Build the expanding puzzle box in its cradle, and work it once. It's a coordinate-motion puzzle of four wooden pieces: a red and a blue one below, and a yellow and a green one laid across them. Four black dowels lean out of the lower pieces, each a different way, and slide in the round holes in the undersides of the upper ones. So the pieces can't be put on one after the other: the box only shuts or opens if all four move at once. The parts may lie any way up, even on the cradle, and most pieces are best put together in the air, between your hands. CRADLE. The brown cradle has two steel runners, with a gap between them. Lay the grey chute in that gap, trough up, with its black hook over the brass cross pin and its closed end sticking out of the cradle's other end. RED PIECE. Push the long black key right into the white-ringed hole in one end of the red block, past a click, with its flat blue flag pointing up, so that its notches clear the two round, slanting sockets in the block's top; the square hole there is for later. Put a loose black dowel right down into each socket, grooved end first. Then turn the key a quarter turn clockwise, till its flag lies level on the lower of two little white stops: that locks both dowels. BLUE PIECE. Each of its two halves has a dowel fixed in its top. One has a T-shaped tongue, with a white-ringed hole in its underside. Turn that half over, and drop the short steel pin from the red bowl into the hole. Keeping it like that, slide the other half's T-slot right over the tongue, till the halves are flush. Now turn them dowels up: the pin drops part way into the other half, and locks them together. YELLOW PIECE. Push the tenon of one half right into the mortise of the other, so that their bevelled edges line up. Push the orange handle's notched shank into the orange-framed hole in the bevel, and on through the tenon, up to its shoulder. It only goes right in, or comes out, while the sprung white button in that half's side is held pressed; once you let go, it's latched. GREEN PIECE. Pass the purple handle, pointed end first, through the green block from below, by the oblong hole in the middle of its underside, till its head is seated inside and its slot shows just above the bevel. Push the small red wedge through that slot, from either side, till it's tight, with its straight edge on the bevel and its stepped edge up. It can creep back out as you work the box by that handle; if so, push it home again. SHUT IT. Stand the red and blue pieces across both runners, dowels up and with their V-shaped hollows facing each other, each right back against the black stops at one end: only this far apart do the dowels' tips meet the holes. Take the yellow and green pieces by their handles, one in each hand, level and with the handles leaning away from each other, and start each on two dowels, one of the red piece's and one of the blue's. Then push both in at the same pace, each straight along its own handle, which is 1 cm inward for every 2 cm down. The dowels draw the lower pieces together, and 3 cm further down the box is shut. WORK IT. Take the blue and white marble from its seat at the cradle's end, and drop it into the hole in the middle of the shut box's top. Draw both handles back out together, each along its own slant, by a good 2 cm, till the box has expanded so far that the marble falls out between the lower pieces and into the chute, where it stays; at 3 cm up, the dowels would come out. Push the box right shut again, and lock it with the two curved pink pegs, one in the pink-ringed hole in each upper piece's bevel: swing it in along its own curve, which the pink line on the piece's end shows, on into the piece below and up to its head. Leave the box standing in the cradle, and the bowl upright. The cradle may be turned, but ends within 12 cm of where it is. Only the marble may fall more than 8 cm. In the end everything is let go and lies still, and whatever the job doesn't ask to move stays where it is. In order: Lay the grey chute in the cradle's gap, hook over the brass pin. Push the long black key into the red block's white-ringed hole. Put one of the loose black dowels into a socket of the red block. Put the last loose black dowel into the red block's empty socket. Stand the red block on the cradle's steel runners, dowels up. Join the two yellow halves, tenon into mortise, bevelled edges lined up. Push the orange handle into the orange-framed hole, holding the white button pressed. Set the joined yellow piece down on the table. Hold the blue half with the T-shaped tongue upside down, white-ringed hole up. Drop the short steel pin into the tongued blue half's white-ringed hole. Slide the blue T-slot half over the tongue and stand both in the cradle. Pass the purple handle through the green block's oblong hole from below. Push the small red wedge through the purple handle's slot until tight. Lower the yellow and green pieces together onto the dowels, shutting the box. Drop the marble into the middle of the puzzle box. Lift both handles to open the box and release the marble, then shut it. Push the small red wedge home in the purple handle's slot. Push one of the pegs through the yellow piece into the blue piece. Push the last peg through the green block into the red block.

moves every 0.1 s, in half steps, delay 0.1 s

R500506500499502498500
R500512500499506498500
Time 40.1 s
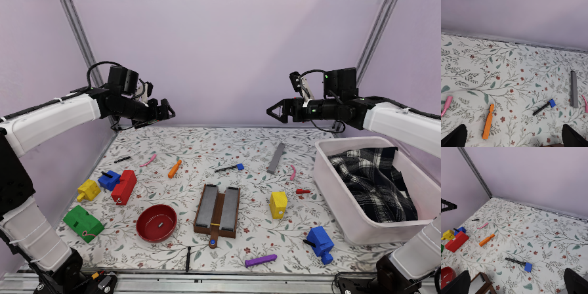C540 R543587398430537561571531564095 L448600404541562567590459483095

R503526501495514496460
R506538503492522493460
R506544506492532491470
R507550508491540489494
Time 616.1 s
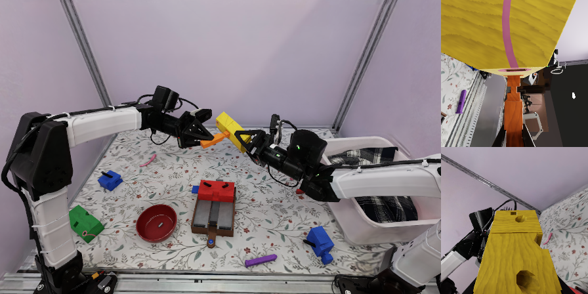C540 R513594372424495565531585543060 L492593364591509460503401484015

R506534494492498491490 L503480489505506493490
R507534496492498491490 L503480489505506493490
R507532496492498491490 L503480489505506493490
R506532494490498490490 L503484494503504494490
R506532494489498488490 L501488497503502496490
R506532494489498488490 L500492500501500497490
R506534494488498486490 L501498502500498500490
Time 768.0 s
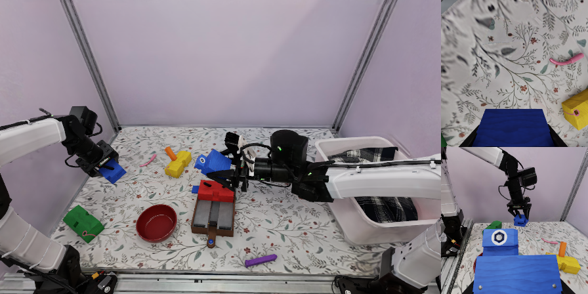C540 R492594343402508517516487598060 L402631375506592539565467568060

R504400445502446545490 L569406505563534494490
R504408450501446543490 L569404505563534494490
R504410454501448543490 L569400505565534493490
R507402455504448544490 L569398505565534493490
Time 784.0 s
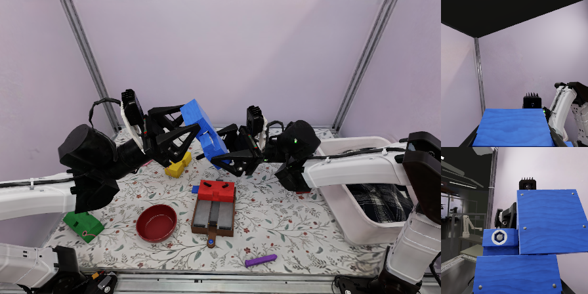C540 R493570331412467467471484594060 L487555335586453520530514406060

L505504488500506504490
L504504491
L504504491499506503490
L504504491
L504504491
L504504491
L504504491
L504504491
L504504491
L504502491
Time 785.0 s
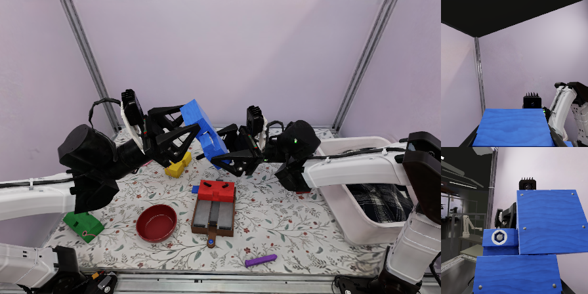C540 R493570331412467467471484594060 L487555335586453520530514406060

L504502491
L504502495
L500500500
hold
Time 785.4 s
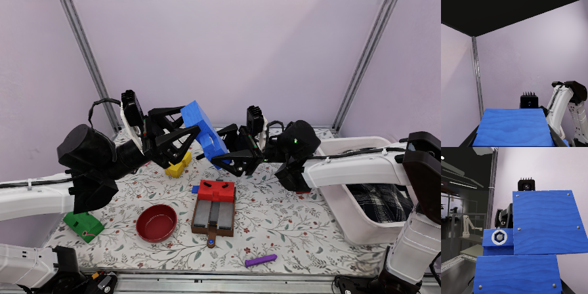C540 R493570331412467467471484594060 L487555334587454518528514405060

hold
L498498505
L498498508
L496496509499494498490
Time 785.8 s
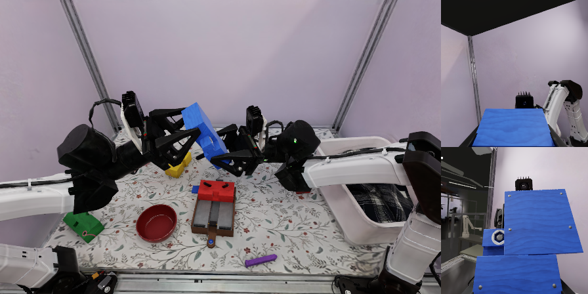C540 R493570331411467467471485594060 L487556333588455516525515404060

L496496509499494498490
R500498504498500501490 L497498504499496498490
R499500510498502501490 L499498498501498497490
R498500513496504500490 L502500495501500497490
R498502517496506500490 L501500493
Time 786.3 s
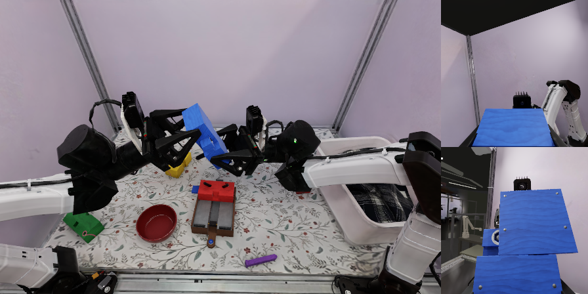C540 R493570331411467468471486595060 L488556331588455515524515404060

R497502520495508498490 L502502492501500497490
R498504524493510499490 L503502489501502497490
R496504525493510499490 L503502489
R496504525493510499490 L503502485505500497490
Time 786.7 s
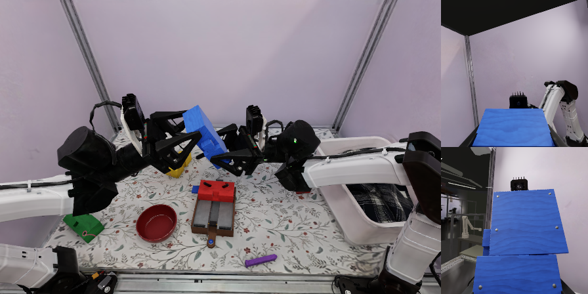C540 R493570331411467468471486595060 L488556330588455514523515404060

R498504524493510499490 L504504479504500495490
R496504525493510499490 L506504478507498496490
R496504525493510499490 L507504476504498495490
R497502527493510499490 L508504470
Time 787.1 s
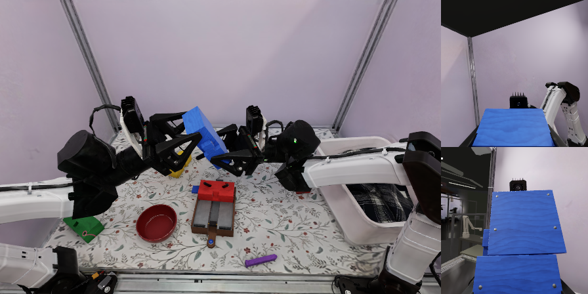C540 R493570331411467467471486594060 L488556330587453516526514404060

R495502528491512500490 L509504472503500496490
R495502537488516500490 L511504471502506499490
R493502545486518499490 L512504468499512503490
R492502548486520499490 L513504470499514503490
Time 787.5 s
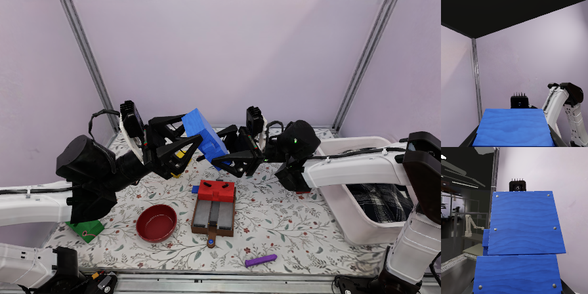C540 R493570330412468465469485594060 L488557328586452520529513405060

R493504552484522500490 L514504464500518504490
R492504559481524499490 L515506462501522506490
R491504567481526499490 L516506459502526508490
R492506571478530498490 L519508455503528510490
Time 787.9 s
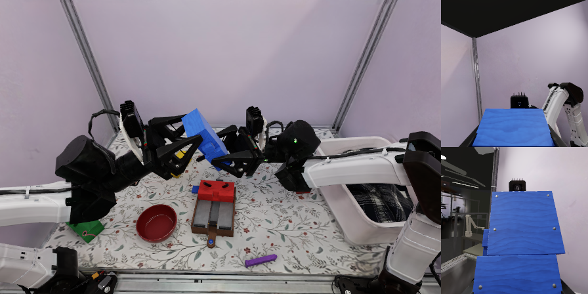C540 R493570330412468466469486594060 L488557328586453519528513405060

R492506568481528499490 L515506462502526508490
R494506575478530498490 L517508456505528509490
R493506582477532499490 L517508449506532510490
R493508586474534499490 L521508443509534511490
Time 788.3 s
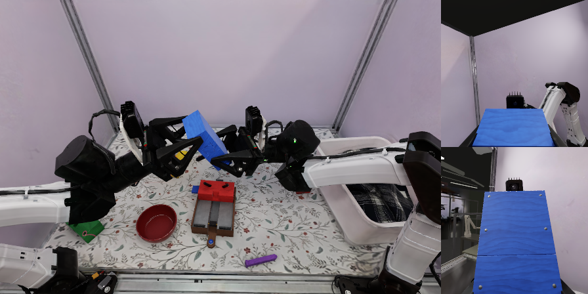C540 R493570331411468467469486594060 L488557327586453519527512405060

R493508591474536499490 L522510437510536513490
R493508593472538499490 L523510434511538515490
R494510600471540498490 L523512430512538514490
R493510607469542499490 L524512425512540514490
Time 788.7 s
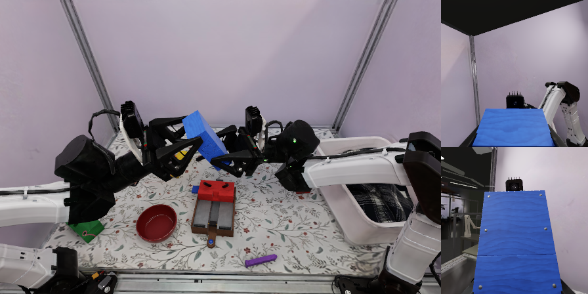C540 R493570330411468467469486594060 L488557327587454519527512405060

R500500500500500500490 L500500500500500500490
R500500500
R498502505
R499502507
R499502507497502499514
R499502507497502499514
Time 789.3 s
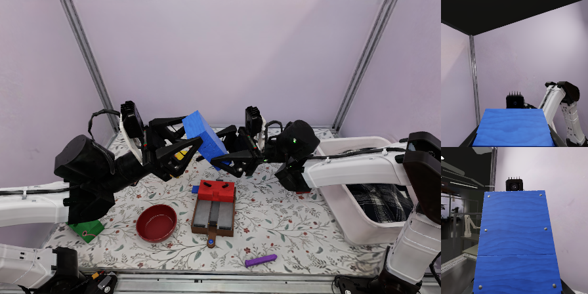C540 R493570330411468467469486594060 L488557327587454519527512405060

R499502507497502499513
R500502504 L497494502
R500504504 L495492503
R500504504 L495492503
R500504504 L497492502
R500502504 L497492502
R500504504 L495492503
R500504504 L495492503
R500502504 L495492503
R500504504 L495492503
R500504504 L495492503
R500504504 L497492502
R500502504 L497492502
R500504504 L497492502
R500502504 L497492502
R500502504 L497492502
R500502504 L497492502
R500502504 L497492502
R500502504 L497492502
R500502504 L497492502
R500502504 L497492502
R499504503 L497492502
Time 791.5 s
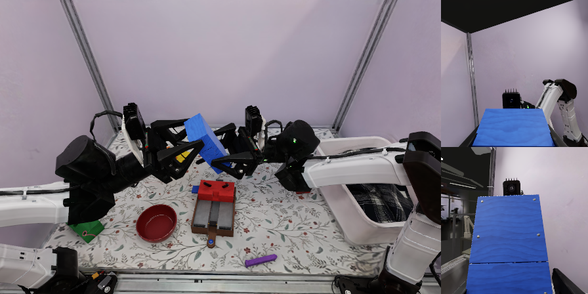C540 R493570331411468467470487595072 L489558327588455518526512404060

R499502503 L497492502
L497492502
L497494502
R499502503 L497494502
L496494500
L496492500
L496494500
R506506506 L497494499
R512506509 L497494499
R527512515 L497494499
R541518516 L498494497
R561522523502502499500 L499494494
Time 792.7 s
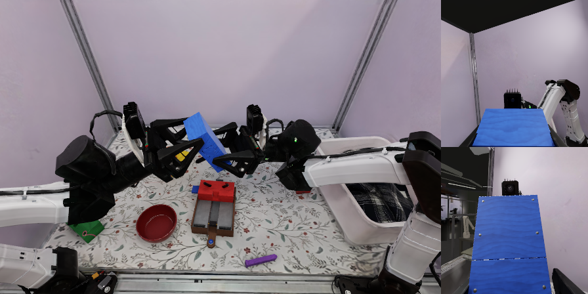C540 R494571333411468468471488595072 L489558328587455520528512405060

R576522526 L500494491
R583510534504506500500 L499492489503506498490
R586500539504508500500 L499492487503508498490
R568494531504508500500 L500492484501508497490
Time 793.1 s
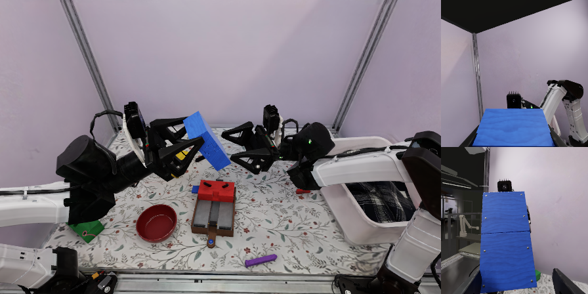C540 R505573340409468474477490597072 L489558328587455520528512405060

R561484514506504499500 L499496494500504500490
R555480508508502498500 L498500501499500503490
R557480516508504498500 L497502504
R560478529507510496500 L499510507499498510490
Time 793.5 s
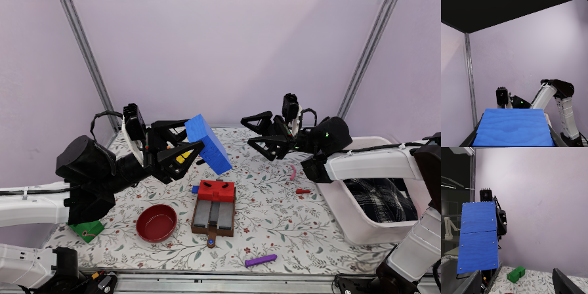C540 R515570349407466485487490599072 L489558326588455516524513404060

R556480531504510495500 L501518511497498515490
R552476531503510494500 L502526512497498523490
R535484517503504494500 L501518513498496517490
R532482521502504492500 L503522517498494522490
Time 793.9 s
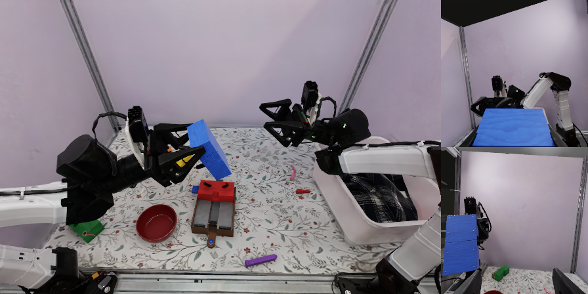C540 R526566359406466496500489599072 L490561326591461514521513403060

R533476525503506494500 L505526518499494526490
R543468536503510494500 L506530519500494532490
R534470524505506493500 L504516519502494524490
R533472525503506494500 L503512517503496526490
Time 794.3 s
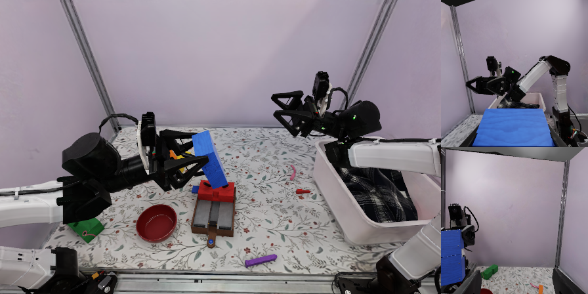C540 R534562366406466506510489599072 L491568327595474515519512403060

R531472526503506494500 L503516517502496529490
R538470536503510494500 L504522519502498533490
R544466542503512494500 L506532519502498540490
R544468542502512492500 L507546521501500547490
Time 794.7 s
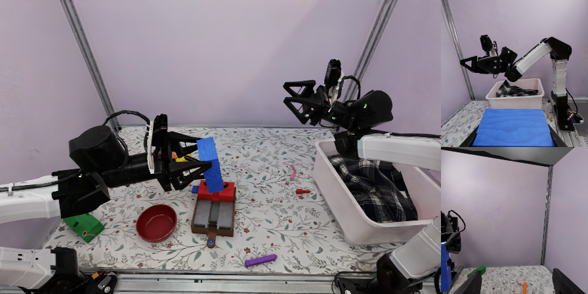C540 R540558373407466514519489598072 L492572328598486515517513402060

R527476528502508492500 L512558521501500555490
R517484518502504492500 L514572524499502560490
R499496503502498492500 L514582522497502564490
R492496493505494493500 L511586519495504565490
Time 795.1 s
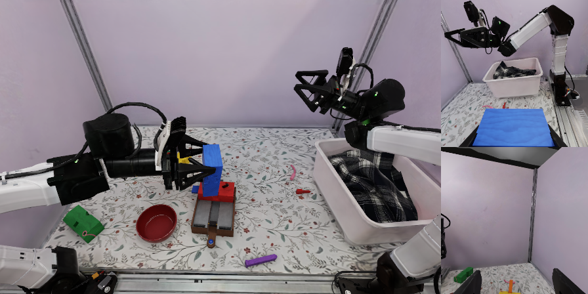C540 R549554381409467524529490595072 L495580330599511513511515402060

R489496488506492494500 L507584517497504564490
R488496486508492493500 L504582516497504564490
R488496486508492493500 L503580517498504563490
R488496486508492493500 L501580518498502563490
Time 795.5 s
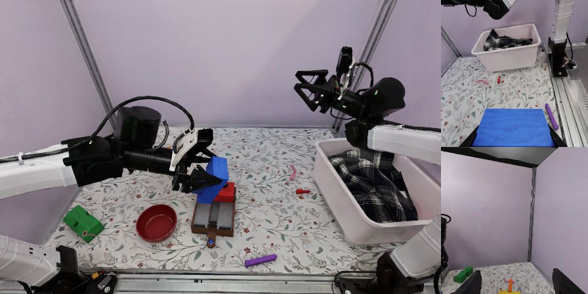C540 R549554382409467525529491595072 L497590332593536510505513401060

R488496486508492493500 L500580516499504564490
R488498486508492493500 L498580513498504565490
R488498486506492494500 L495580512498506565490
R488500486506492494500 L491580512498504565490
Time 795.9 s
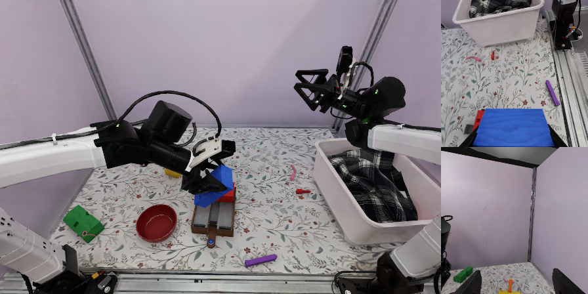C540 R549553382409467524529490595072 L500601336577563507500511401060

R489502488504492495500 L487580510496506566490
R489502488504492495500 L484580509496506566490
R489502488504494495500 L482578508496506566490
R489502488504494495500 L476578506495506569490
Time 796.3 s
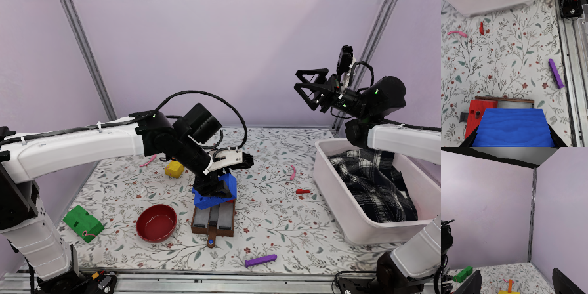C540 R549553381409467524529490595072 L504612339558582503495507400060

R489502488504494495500 L472576504493506570490
R489502488504494495500 L470576503494506572490
R489502488504494495500 L463576500494506567490
R491500489504494495500 L457574497492506564490
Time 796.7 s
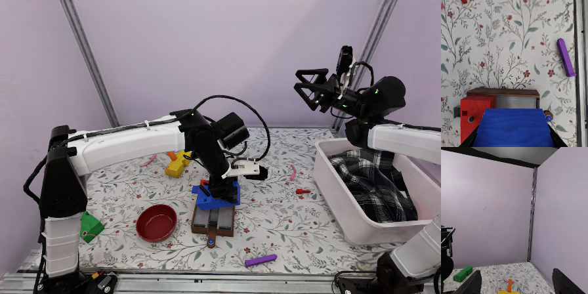C540 R549553381408468524529490595072 L507621342538593501493504400060

R492500491504494495500 L449552492494506551490
R492500491503494496500 L451540491496506541490
R492500491503494498500 L453530490496504534490
R492500491503494498500 L460526490496504530490
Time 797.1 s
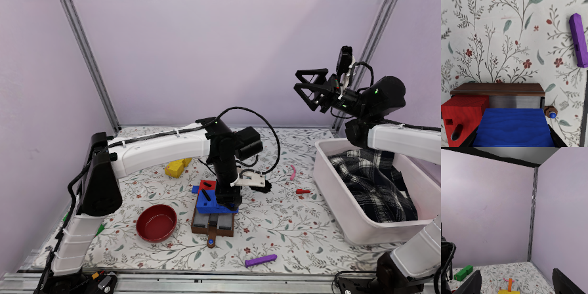C540 R548553381408468524528489595072 L507632342518598498491500400060

R492500491503494498500 L466524492497504527490
R492500491503494498500 L463526491498504524490
R492500491503494498500 L463520491498504522490
R492500491503494498500 L465518490497504520490
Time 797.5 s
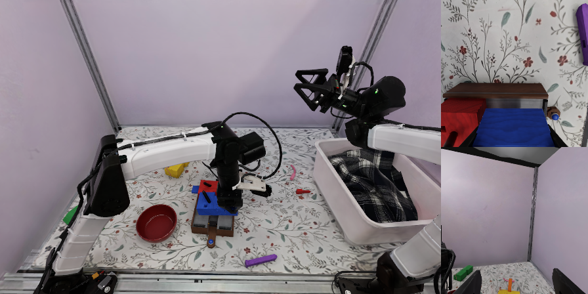C540 R548553381408468524528489595072 L507635343514599498491499400060

R492500491503496498500 L464524488497504520490
R494500490503494498500 L464524488496504518490
R495500491503496498500 L461528487496504521490
R493498492503496498500 L462526489496504518490
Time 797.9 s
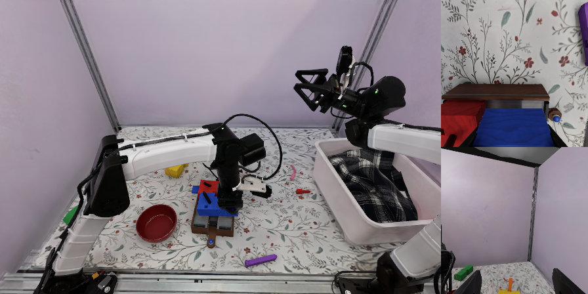C540 R548554381408468523528489595072 L507637343513599498491500400060

R493498492 L464520488496504518490
R493498492 L462518489496504518490
R493498492 L464512488496504518490
R493498492 L464510488496504518490
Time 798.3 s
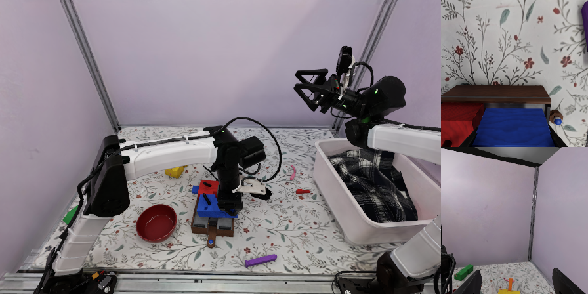C540 R548554381408468523528489595072 L508638343513599498491499400060

R494498494 L461510487496504518490
R496498493 L461510487496504518490
R496498493 L461510487496504518490
R495500496 L461510487496504518490
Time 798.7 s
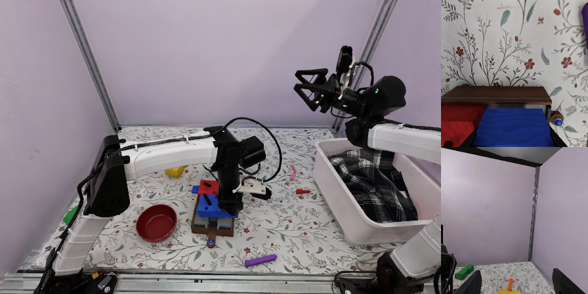C540 R548553381408469523527489596072 L508639343513599498491500400060

R495498496 L461508487497504520490
R495498496 L461508487496504518490
R495498496 L464506488496504518490
R495498496 L465504487495504516490
